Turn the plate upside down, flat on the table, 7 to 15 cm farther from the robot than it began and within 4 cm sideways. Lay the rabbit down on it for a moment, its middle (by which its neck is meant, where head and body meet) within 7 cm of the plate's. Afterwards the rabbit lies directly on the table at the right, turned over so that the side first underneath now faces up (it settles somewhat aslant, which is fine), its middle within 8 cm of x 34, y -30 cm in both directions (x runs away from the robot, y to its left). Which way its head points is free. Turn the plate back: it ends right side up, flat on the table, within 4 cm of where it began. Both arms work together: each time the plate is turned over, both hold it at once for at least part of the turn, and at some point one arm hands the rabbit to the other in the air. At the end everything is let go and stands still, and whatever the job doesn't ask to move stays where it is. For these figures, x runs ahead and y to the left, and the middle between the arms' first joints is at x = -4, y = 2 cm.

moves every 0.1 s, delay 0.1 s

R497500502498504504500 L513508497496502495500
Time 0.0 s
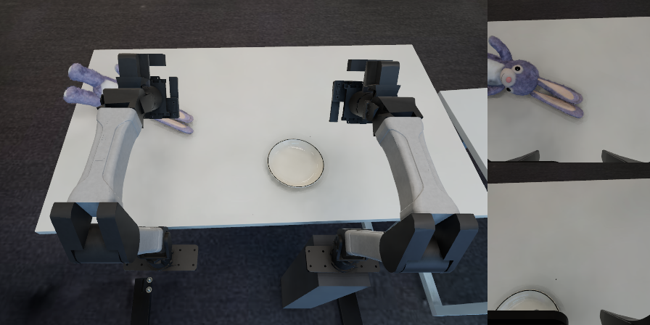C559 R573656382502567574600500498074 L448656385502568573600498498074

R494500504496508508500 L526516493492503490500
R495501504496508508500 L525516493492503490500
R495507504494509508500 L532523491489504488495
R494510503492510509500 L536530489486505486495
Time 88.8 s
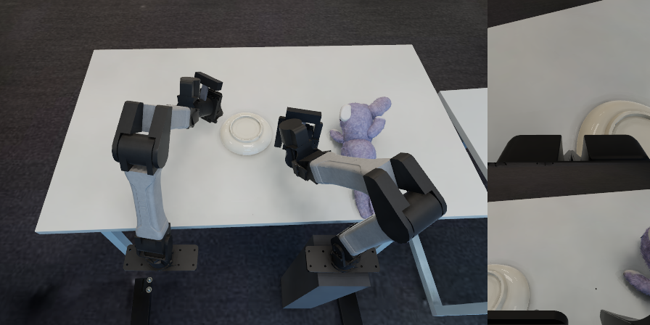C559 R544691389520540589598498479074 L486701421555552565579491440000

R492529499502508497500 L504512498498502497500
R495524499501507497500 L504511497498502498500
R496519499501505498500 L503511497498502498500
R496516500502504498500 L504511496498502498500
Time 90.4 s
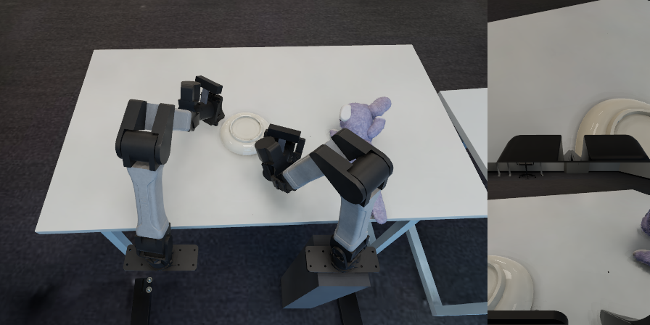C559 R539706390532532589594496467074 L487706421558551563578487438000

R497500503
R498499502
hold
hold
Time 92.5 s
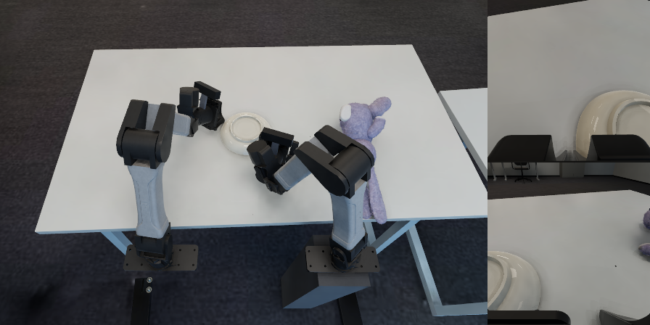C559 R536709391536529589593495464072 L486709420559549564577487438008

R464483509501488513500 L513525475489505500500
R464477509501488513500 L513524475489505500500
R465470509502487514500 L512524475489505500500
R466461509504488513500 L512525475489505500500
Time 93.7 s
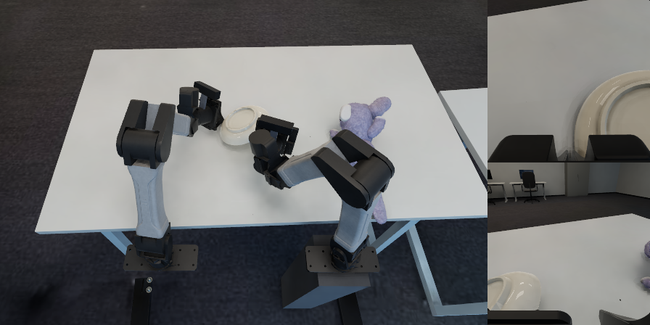C559 R531688396531514594595502469071 L486709420559549564578488438006

R474491498502478497500 L513523475489505499500
R476496497501478496500 L512523476489504499500
R478497498501478495500 L512523476489504500500
R478496499502477495500 L511523477489504500500
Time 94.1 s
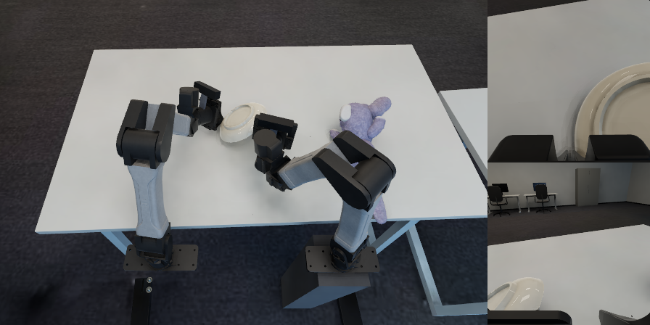C559 R529684397523508597597503477071 L486709420559549564578488438006

R480497500501478495500 L511523477490504500500
R482501499499481495500 L511523477490504500500
R482502497498483497500 L511523477490504500500
R482503496498485498500 L511523477490504500500
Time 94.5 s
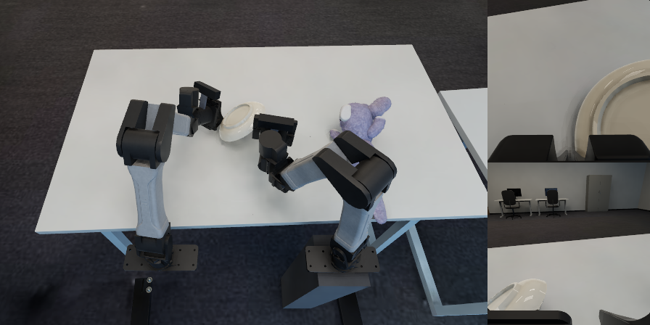C559 R528683398517506598599501483071 L486709420559549564578487438006

R482503496499485499500 L511522478490504500500
R482504496498486499500 L511522478490504500500
R482504496498486499500 L511522478491504499500
R483504496498486499500 L511521478491504500500
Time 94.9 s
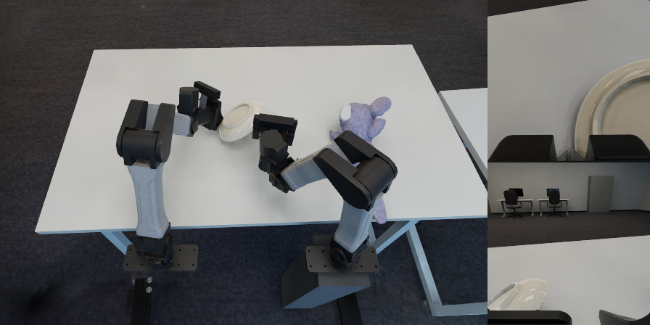C559 R528683398516506599599500484071 L486709420559549564578487438006

R483504496498486499500 L511522478490504500500
R483504498499479499500 L510522478490504500500
R484504500500473500500 L510522479491503500500
R484504501501467500500 L510522479491503500500
R483504501501465500500 L509522479491503500500
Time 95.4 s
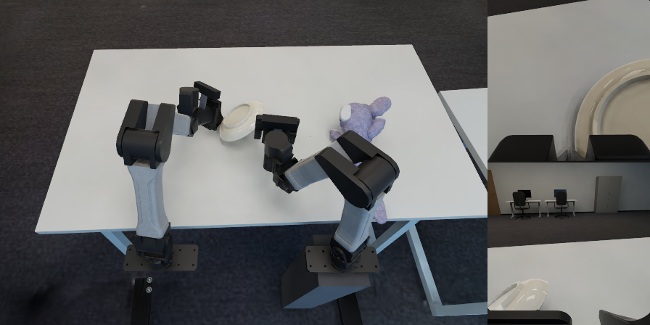C559 R529683400506504600600502494071 L486709420559549564578487438006

R480503500500464500500 L509522479490503500500
R478502498499463500500 L509522479490503500500
R476501496498462500500 L509522480491503500500
R474501493498462500500 L508521480491503500500
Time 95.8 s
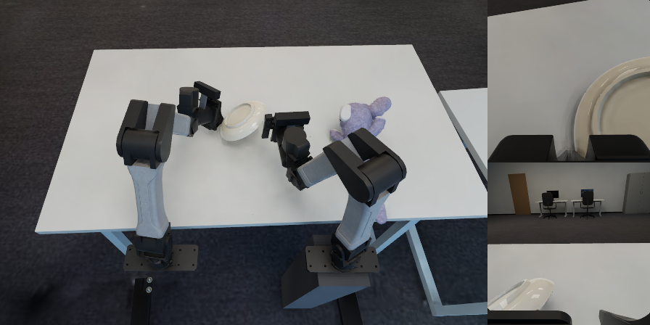C559 R531684404484504599599504516071 L486709420559549564578487438006

R474501492497462499500 L508522480491503500500
R474502492497462499500 L508522480491503500500
R472498493497462499500 L508522481491503500500
R469494495499462499500 L508522481491503500500
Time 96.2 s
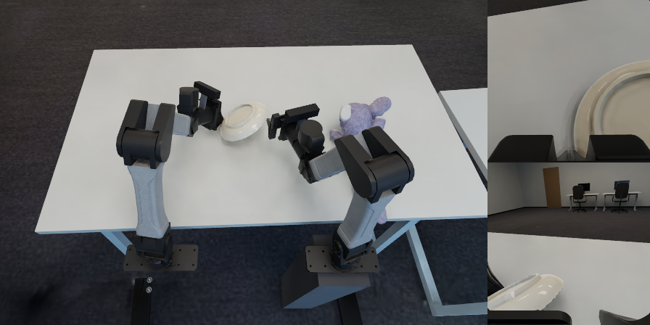C559 R531686406460509591592506540071 L486709420559549564578487438006

R470495495499462498500 L507522481491502500500
R472500493498463497500 L507522481491502501500
R475505492497465496500 L507522481491502501500
R477508491497466495500 L507521482491502501500
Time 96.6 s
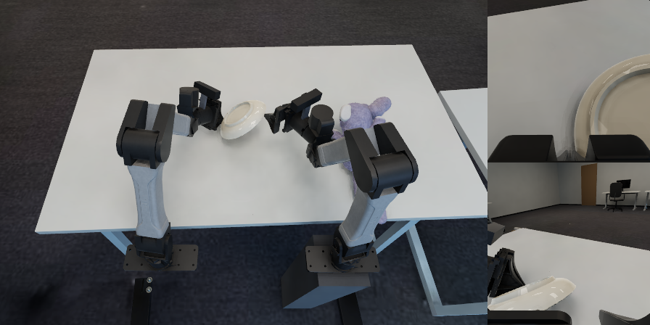C559 R527682409439509579580506560071 L486709420559549564578487438006

R477509490498466495500 L506521482491502501500
R478510490499467495500 L506521482492502501500
R479512490499468494500 L506521482492502501500
R480514490499469493500 L506522482491502501500
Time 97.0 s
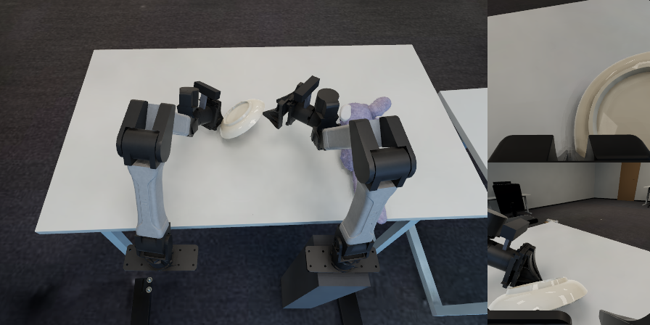C559 R524681411421513560561506579071 L486709420559549564578487438006

R481514490502469493500 L505522482491502501500
R481513491505470493500 L505521483492502501500
R480513491508470493500 L505521483492502501500
R480512493512471494500 L505521483492502501500
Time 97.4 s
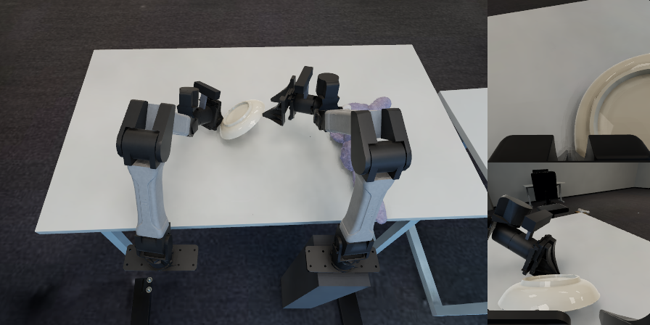C559 R522682411408520533535507593072 L486709420559549564578487438006

R483507493520477494500 L505521483492502501500
R486504493527484495500 L505522483492502501500
R488501494529489495500 L505522483492502501500
R489501492528492495500 L505522482491502501500
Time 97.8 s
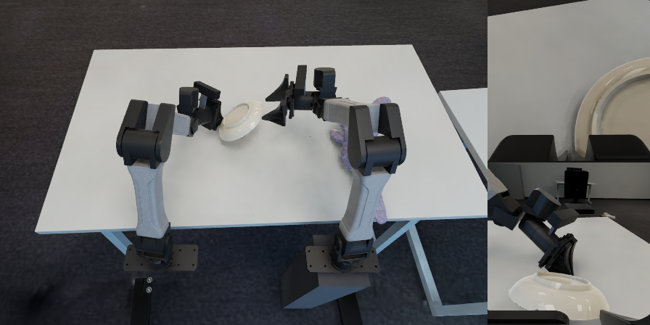C559 R519681410403517518516489598073 L486709420559549564578487438006

R490503488528494494494 L505522482491502501500
R491503487527495493494 L505521483492502501500
R490501487527496494495 L505521483492502501500
R490500489528496495500 L505521483492502501500
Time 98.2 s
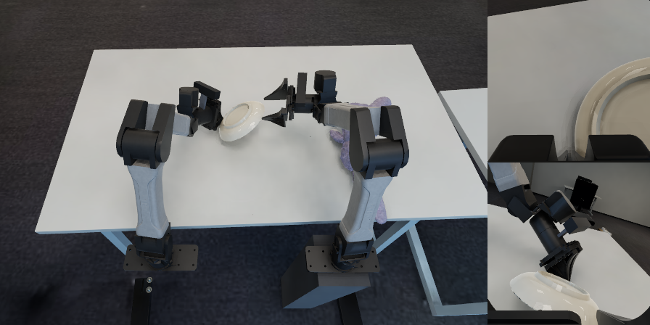C559 R519680408402515516511467594066 L486709420559549564578487438006

R489500488527497496494 L505522483492502501500
R490500487526497497500 L505522483492502501500
R489502485525497497495 L506522482491502501500
R490503484523497497500 L506522482491502501505
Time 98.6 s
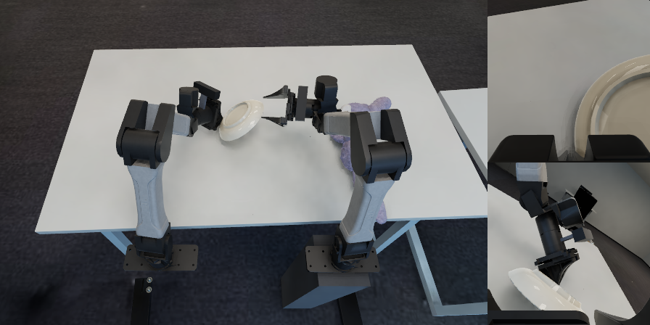C559 R518677407402510518508438578060 L486709420559549564578487438005

R489503484523497498500 L506521483492502501505
R487502484522497498500 L506521483492502501500
R487504484521498498495 L506522483492502501500
R487506483520498498495 L505522483492502501500
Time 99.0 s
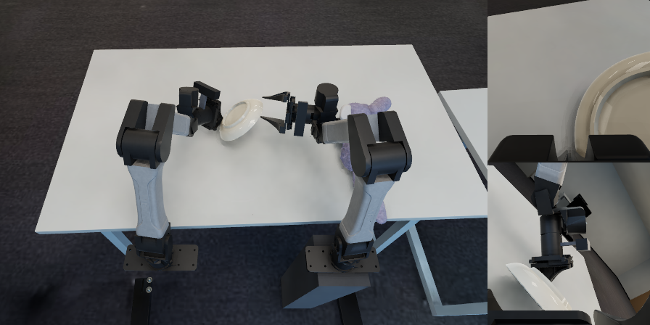C559 R517675405402506518507421561057 L486709420559549564578487438006

R488508484519498499495 L505522482492502501500
R490510486518499499500 L505523482491502502500
R491514488517500498500 L505523482491501502500
R492515489517501497500 L505521483492501502500
